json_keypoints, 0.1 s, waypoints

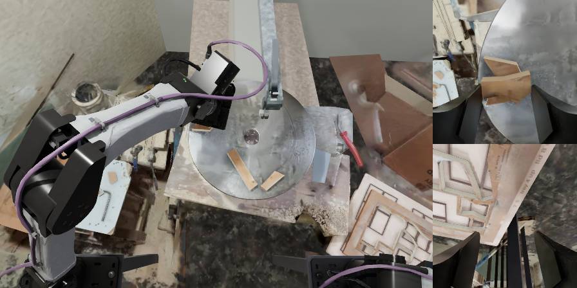R -39 -600 -251, 0 -3 -100, -97 23 -1, 70. L 369 24 31, 43 -11 -89, -26 -97 0, 61. Camera 55 1 738, 32 0 -95, 1 -100 0
{"right": {"points": [-38.6, -596.6, -130.9, 5.5, -610.5, -250.6, -82.6, -590.0, -251.2]}, "left": {"points": [316.4, 37.7, 138.2, 358.1, -14.9, 30.8, 379.0, 63.5, 31.1]}}

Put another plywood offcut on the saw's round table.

{"right": {"points": [-37.8, -596.5, -131.1, 5.5, -610.4, -251.0, -82.6, -589.6, -251.1]}, "left": {"points": [314.7, 46.2, 178.8, 352.6, -13.8, 70.7, 378.0, 79.2, 71.0]}}
